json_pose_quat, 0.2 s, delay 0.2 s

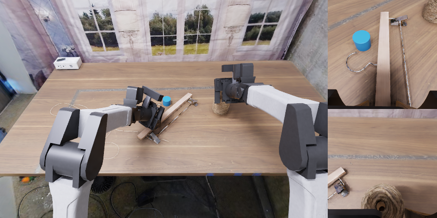R 590 -227 80, 78 4 -63, 4 -100 0, 74. L 517 80 16, 54 -52 -66, -66 -75 5, 48. Camera 8 36 647, 69 0 -73, -1 -100 -2
{"right": {"position": [0.590, -0.227, 0.080], "rotation": [0.011, -0.902, -0.019, -0.430], "gripper": 0.074}, "left": {"position": [0.517, 0.080, 0.016], "rotation": [0.167, 0.855, -0.314, 0.378], "gripper": 0.048}}

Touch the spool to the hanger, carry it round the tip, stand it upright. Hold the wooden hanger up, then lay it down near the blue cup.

{"right": {"position": [0.557, -0.228, 0.136], "rotation": [0.010, -0.908, -0.019, -0.418]}, "left": {"position": [0.519, 0.080, 0.080], "rotation": [0.160, 0.836, -0.318, 0.418]}}
